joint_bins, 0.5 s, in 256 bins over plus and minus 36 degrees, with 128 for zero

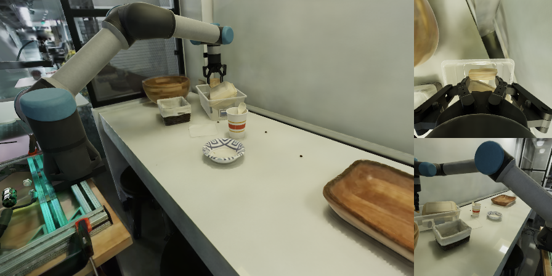R joints -174 -33 42 -100 -90 -55, 828 220 139, 0 0 -100, 88 -48 0, 65. Camera -52 -685 418, 59 67 -46, 73 -68 -5

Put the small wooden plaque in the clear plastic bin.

128 128 128 128 128 128 73
